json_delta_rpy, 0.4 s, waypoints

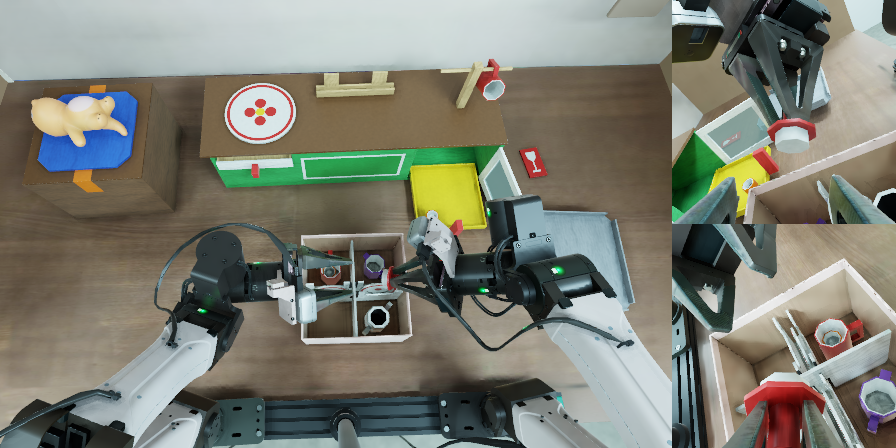R 204 -77 186, 11 83 -55, 86 -35 -36, 13. L 206 11 194, 4 -99 -10, -87 1 -49, 43. Camera 68 28 791, 35 -1 -94, -3 -100 0

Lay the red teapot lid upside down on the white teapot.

{"right": {"position": {"x": 4.5, "y": -1.9, "z": 13.3}, "rotation": {"roll": 8.1, "pitch": -9.1, "yaw": 7.9}, "grip": 0.08}, "left": {"position": {"x": 2.1, "y": -10.9, "z": 0.4}, "rotation": {"roll": 0.1, "pitch": 0.7, "yaw": -0.2}, "grip": 0.47}}
